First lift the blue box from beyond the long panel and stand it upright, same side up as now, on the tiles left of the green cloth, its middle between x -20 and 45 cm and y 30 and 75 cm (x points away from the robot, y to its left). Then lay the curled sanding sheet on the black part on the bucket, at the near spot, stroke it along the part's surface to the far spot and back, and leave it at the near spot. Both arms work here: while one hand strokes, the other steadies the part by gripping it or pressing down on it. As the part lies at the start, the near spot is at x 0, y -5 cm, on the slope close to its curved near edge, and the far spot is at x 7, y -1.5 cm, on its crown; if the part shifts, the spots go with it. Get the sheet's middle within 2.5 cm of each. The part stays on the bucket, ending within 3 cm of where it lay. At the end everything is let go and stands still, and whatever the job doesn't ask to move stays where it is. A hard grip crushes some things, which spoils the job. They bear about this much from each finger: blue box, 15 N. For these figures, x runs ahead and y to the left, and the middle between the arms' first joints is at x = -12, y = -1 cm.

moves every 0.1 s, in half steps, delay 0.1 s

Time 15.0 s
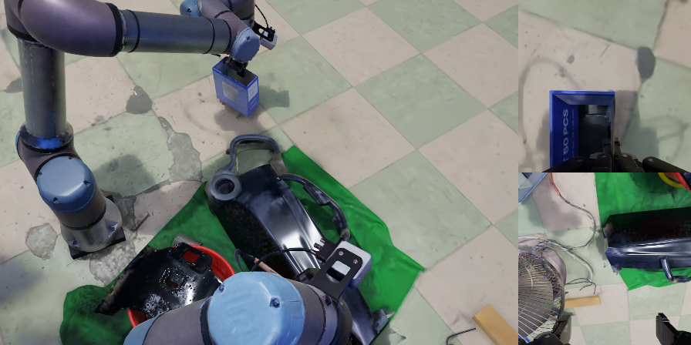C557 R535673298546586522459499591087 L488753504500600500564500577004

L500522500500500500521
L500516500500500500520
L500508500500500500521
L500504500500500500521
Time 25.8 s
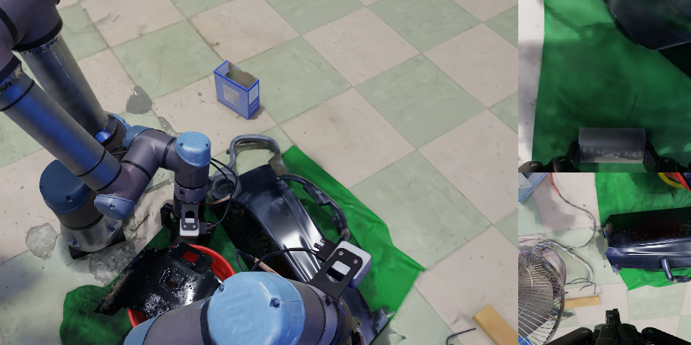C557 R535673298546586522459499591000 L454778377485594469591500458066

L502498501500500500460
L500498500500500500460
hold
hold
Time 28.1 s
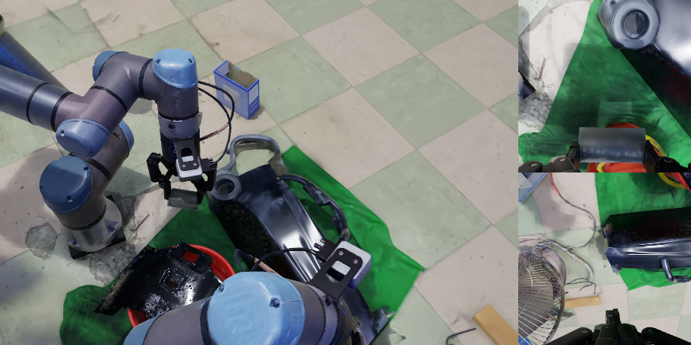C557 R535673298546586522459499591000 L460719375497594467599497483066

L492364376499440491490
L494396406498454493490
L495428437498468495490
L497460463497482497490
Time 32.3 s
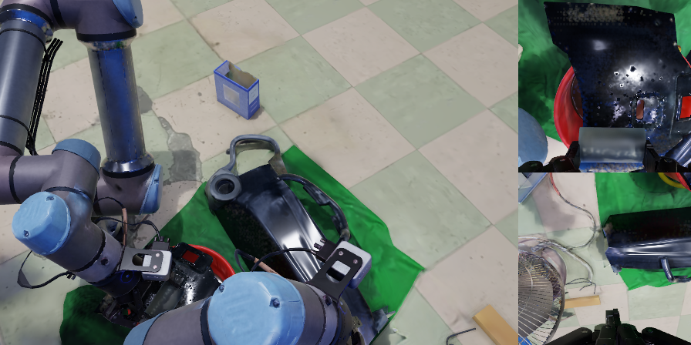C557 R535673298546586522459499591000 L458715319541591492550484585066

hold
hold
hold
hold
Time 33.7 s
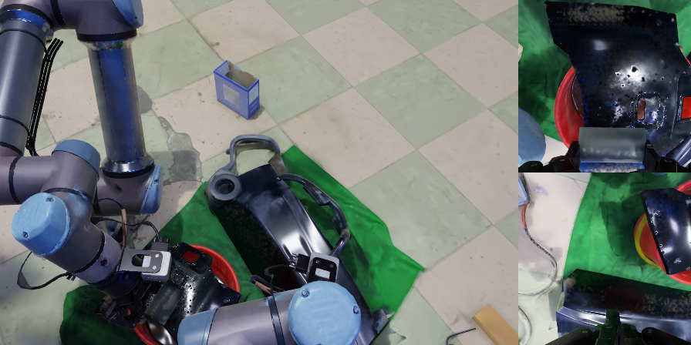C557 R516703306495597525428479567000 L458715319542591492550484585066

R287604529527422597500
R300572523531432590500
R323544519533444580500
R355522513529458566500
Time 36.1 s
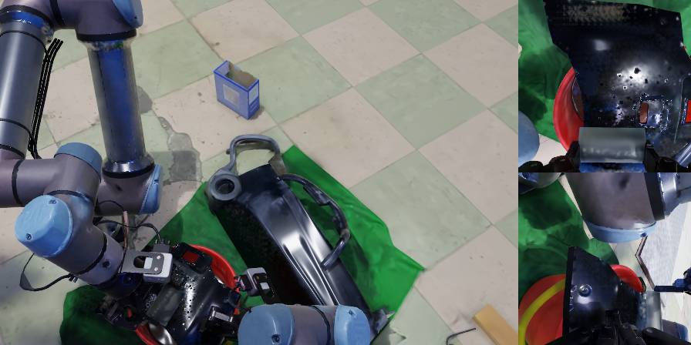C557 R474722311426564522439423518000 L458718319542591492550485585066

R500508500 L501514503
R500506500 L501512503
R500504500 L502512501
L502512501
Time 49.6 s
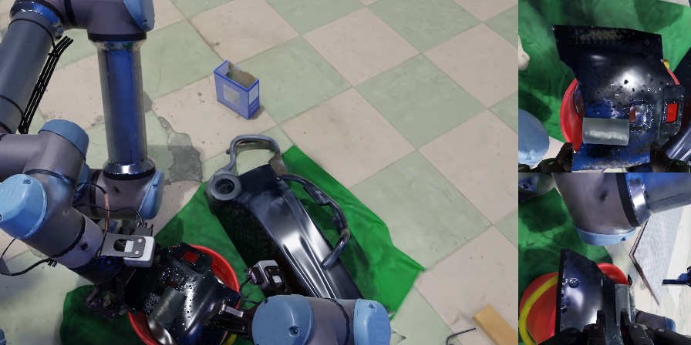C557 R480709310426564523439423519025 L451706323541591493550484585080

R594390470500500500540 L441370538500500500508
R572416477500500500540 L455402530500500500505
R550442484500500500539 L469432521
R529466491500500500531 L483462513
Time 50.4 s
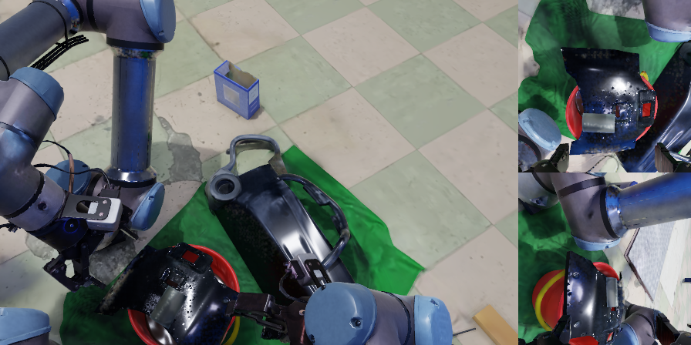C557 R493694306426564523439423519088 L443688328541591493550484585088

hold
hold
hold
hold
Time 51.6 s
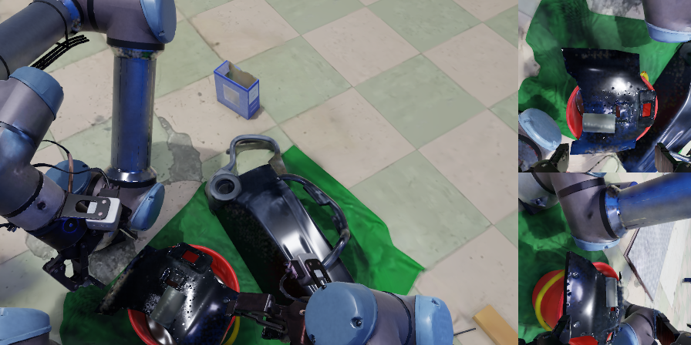C557 R493694306426564523439423519088 L442688328541591493550484585088

hold
hold
hold
hold
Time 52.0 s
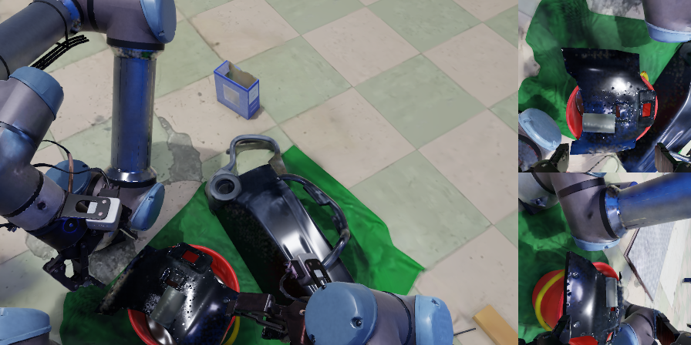C557 R493694306426564523439423519088 L442688328541591493550484585088

done
